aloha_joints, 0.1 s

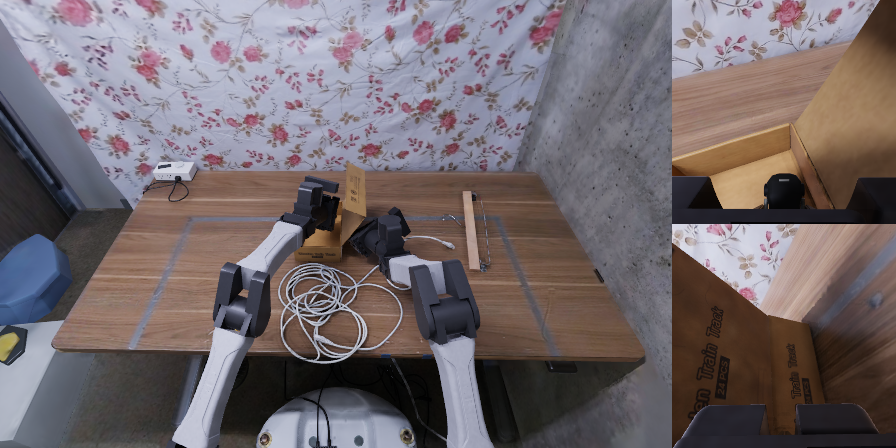R joints 13 141 95 27 -17 64, 608 -22 61, 81 49 -31, -7 -45 -89, 0. L joints -18 154 139 -14 3 2, 667 35 70, 82 -30 -49, -35 -94 -1, 31. Camera -100 -29 837, 70 3 -71, 3 -100 -2
[-0.308, 2.690, 2.425, -0.245, 0.045, 0.037, 0.42, 0.221, 2.456, 1.657, 0.463, -0.304, 1.117, 0.00]

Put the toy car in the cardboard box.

[-0.307, 2.728, 2.453, -0.277, 0.034, 0.023, 0.00, 0.221, 2.456, 1.657, 0.463, -0.304, 1.117, 0.02]
